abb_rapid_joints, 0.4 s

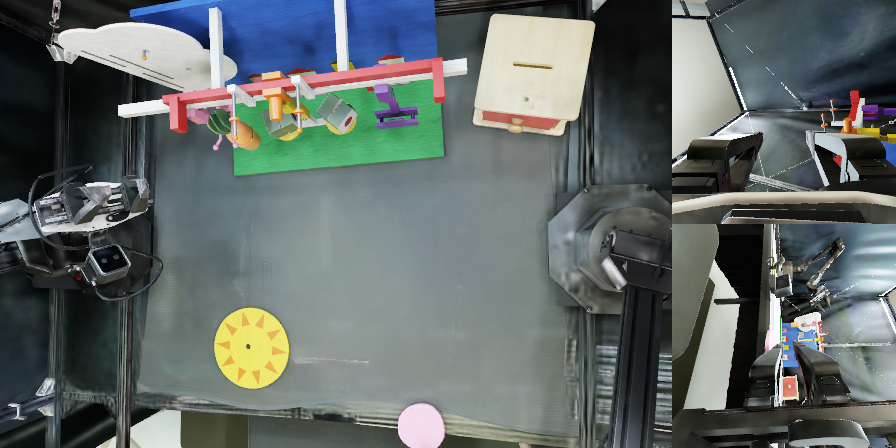R joints 75 64 -25 -74 109 41, -370 -167 33, 63 77 -1, 0 2 100, 12. L joints 30 -34 77 21 -76 84, 73 195 339, 9 -87 48, 24 -45 -86, 40. Camera 1 -209 875, 5 23 -97, 1 -97 -23
T_ROB_R: MoveAbsJ [74.6,64.0,-25.1,-73.9,108.6,41.3], vmax, fine, tool0;
T_ROB_R: g_MoveTo 12.2;
T_ROB_L: MoveAbsJ [29.8,-34.3,77.0,21.4,-76.3,83.7], vmax, fine, tool0;
T_ROB_L: g_MoveTo 40.4;

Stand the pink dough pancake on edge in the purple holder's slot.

T_ROB_R: MoveAbsJ [74.3,64.0,-26.3,-74.6,109.0,41.2], vmax, fine, tool0;
T_ROB_R: g_MoveTo 12.5;
